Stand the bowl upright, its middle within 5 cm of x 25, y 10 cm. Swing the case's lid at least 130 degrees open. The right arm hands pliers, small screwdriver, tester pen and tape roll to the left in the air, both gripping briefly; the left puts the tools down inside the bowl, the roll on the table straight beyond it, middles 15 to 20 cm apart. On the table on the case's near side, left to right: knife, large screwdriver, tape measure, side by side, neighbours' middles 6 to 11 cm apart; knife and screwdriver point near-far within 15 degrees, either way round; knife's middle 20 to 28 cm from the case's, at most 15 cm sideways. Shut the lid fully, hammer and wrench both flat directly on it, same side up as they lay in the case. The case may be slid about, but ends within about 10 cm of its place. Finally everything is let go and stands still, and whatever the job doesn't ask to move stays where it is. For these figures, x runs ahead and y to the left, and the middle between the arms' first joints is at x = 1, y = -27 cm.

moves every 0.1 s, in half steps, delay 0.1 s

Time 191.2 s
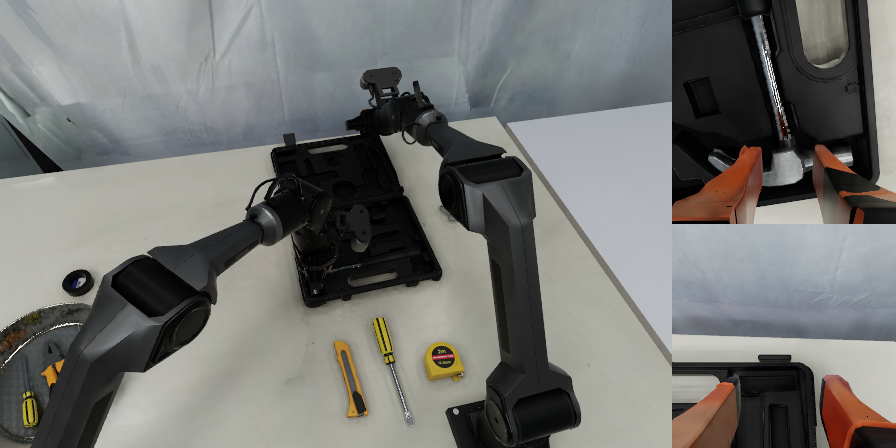C551 R525657445483569571597500523047 L496671359505600500506500400032

R496502500
hold
hold
hold
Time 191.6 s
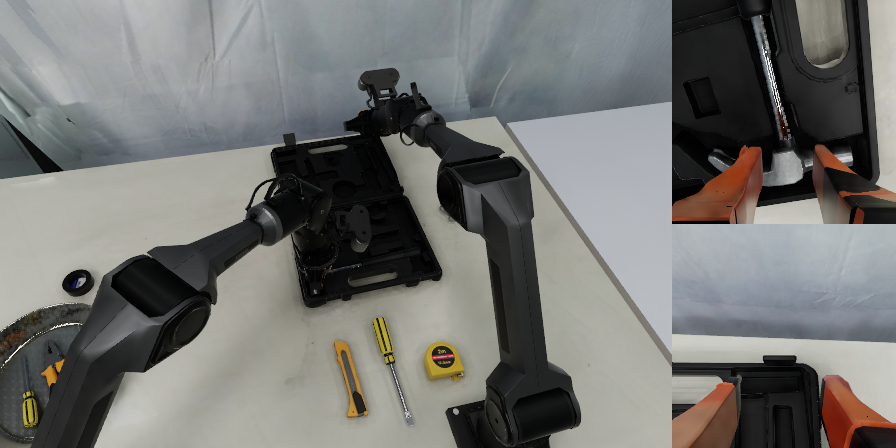C551 R524657445482568571597500524047 L496671359505600500506500400032

hold
R498508508 L498500499500502500500
R497518514501500503500 L498502499
R494536529504500502500 L498504499
R492546534505500503500 L498506499
R491542531 L496508498
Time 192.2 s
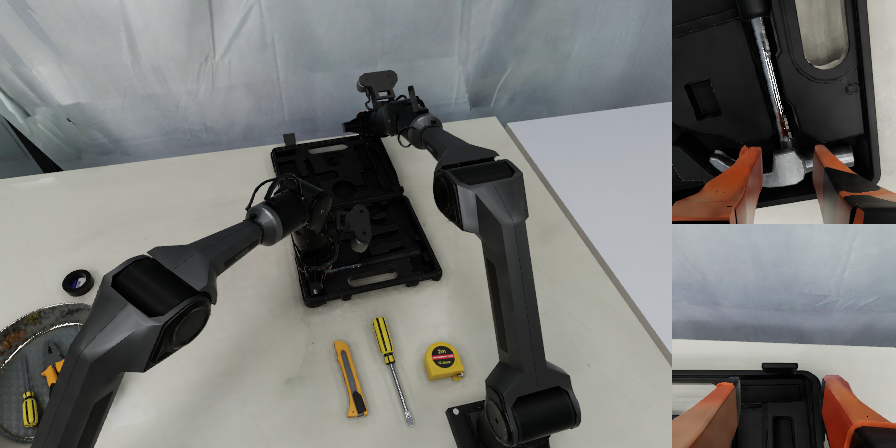C551 R523661448482567572597500524047 L496671359506600501505501400032

R491534527 L496512498
R492522525 L495514497
R493516523 L495514497
R495514513 L495512497
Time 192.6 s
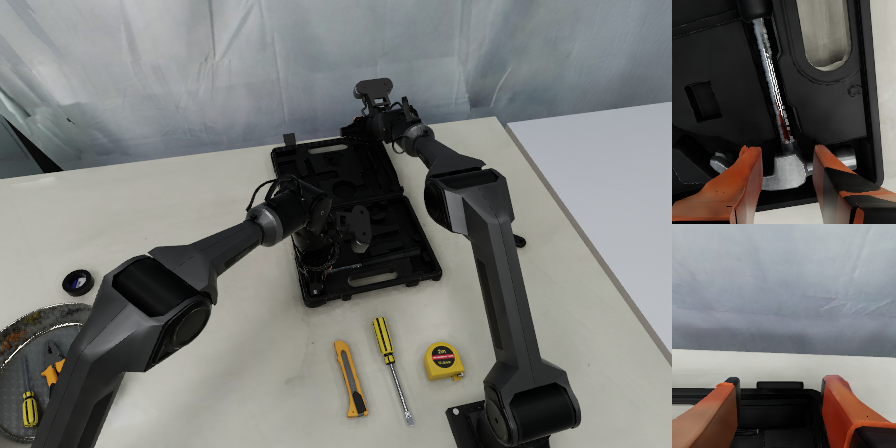C551 R522666453482565574597500524047 L496672359506600501505501400032

R497516510 L496510498
R496516507 L496508498
R497514505 L495508497
R497512501 L496506498499496502492
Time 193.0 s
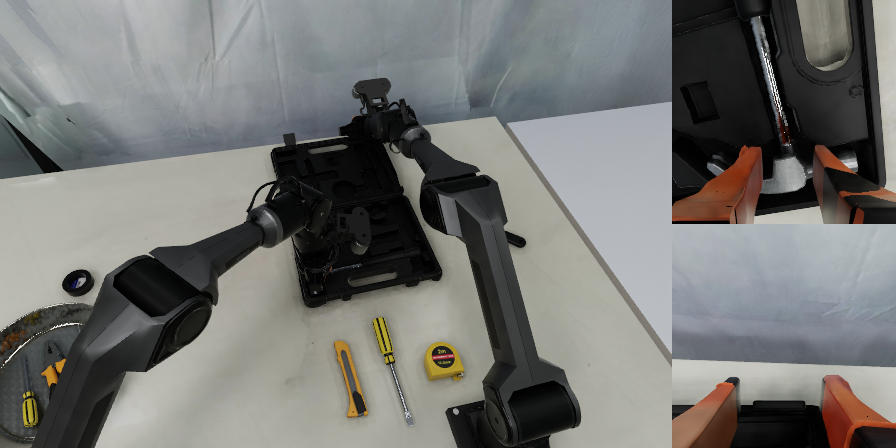C551 R521668456482565574597500524047 L496673359506600501505501400032

R498508499 L496508498499492502492
R499504497 L498508499499486502500
R500504496 L500510500499482502500
R498504495 L502510501499480502500
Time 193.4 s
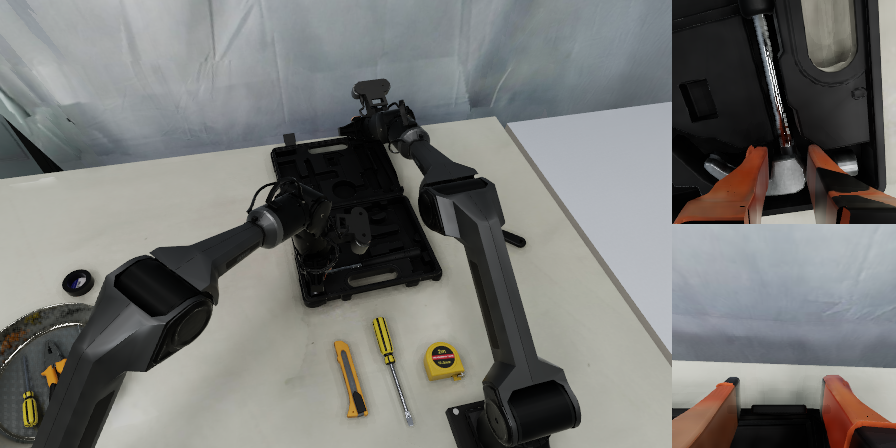C551 R521669456482565574597500524047 L496673359506600501509500400024

R500504496 L501512503499482502500
R500504496 L504508502502488501500
L504506502502492501500
L503504499
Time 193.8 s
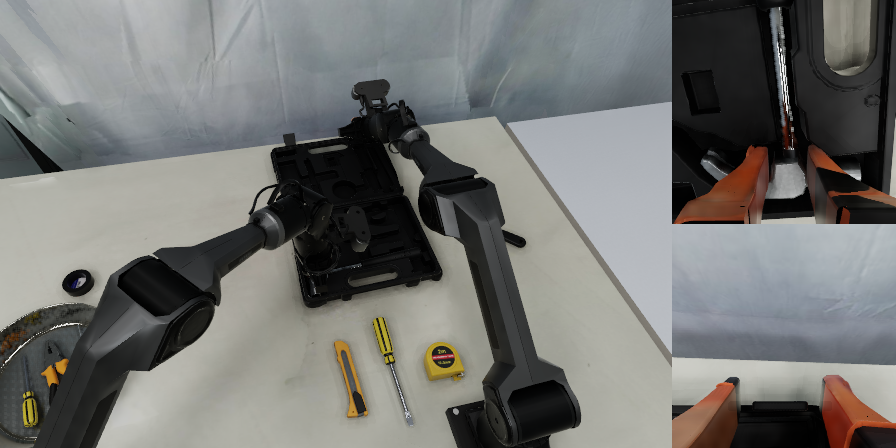C551 R521669456482566573597501524047 L496675359505600501518500402024

L503504499
hold
hold
hold
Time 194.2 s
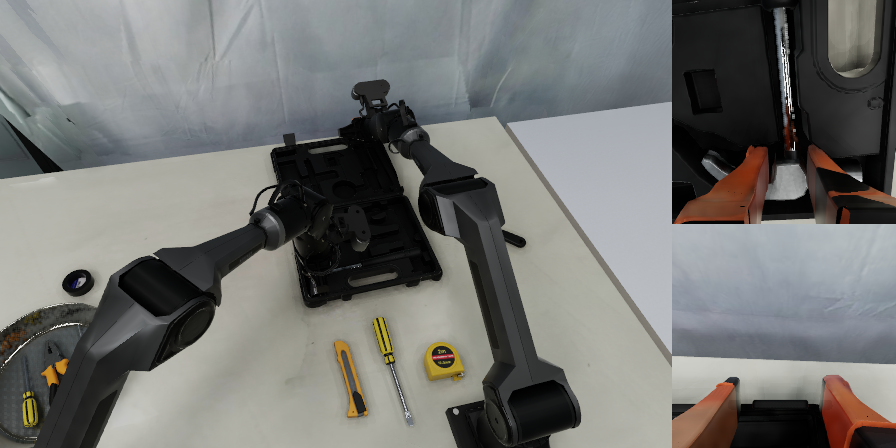C551 R521670456482566573597501524047 L496675359505600501519500402024

hold
R500500500502500501475 L503502499500500500476
R500500500502500501475 L503502499500500500476
R500498500502500501487 L497502501500500500482
